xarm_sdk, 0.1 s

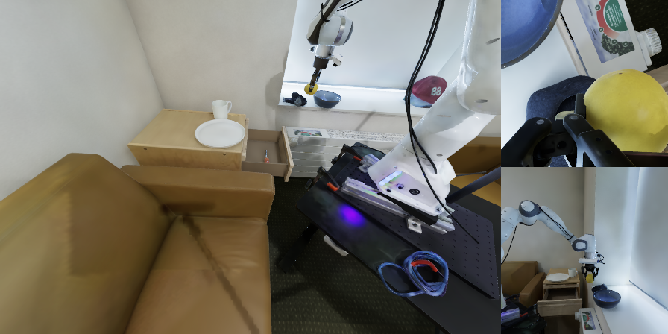R 556 -313 364, 2 -1 -100, -34 94 -2, 61. Camera 95 635 674, 49 -50 -72, -67 -74 6
arm.set_servo_cartesian([556.4, -313.0, 364.0, -178.9, 0.6, -160.3])
arm.set_gripper_position(576)

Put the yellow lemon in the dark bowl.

arm.set_servo_cartesian([545.0, -361.2, 375.6, -180.2, 0.0, -162.8])
arm.set_gripper_position(198)
